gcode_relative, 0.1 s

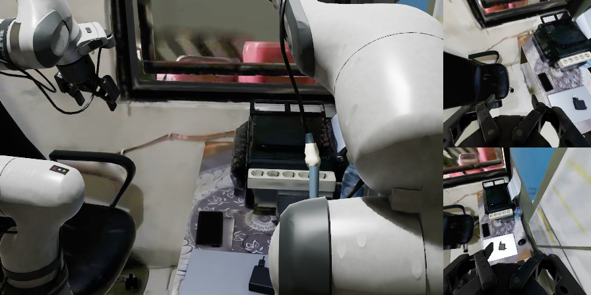R 294 -242 552, 48 -1 -88, -2 -100 0, 89. L 349 352 384, 46 -1 -89, -3 -100 -1, 89. Camera -582 -302 828, 84 30 -45, 34 -94 0

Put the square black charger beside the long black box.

T1 G91 G1 X-0.3 Y0.1 Z0.3 A0.0 B0.0 C0.0 S89.2
